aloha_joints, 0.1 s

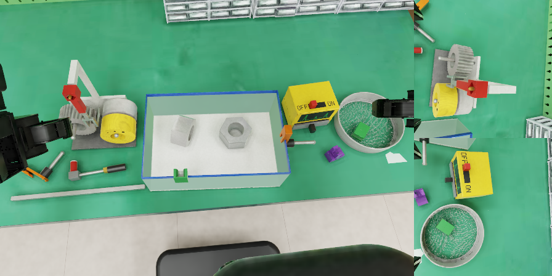R joints -13 -55 -6 -103 -125 77 -72, 450 -402 272, 49 -3 -87, -8 -100 -1, 106. L joints -15 45 11 -107 118 82 72, 477 373 290, 62 1 -78, 5 -100 2, 106. Camera 151 58 862, 41 -4 -91, -10 -99 0
[-0.264, 0.794, 0.198, -1.869, 2.057, 1.434, 1.261, 1.00, -0.227, -0.967, -0.103, -1.803, -2.189, 1.349, -1.253, 1.00]

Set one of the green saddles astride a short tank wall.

[-0.275, 0.908, 0.102, -1.817, 2.131, 1.378, 1.244, 1.00, -0.235, -1.053, -0.024, -1.766, -2.233, 1.311, -1.217, 1.00]
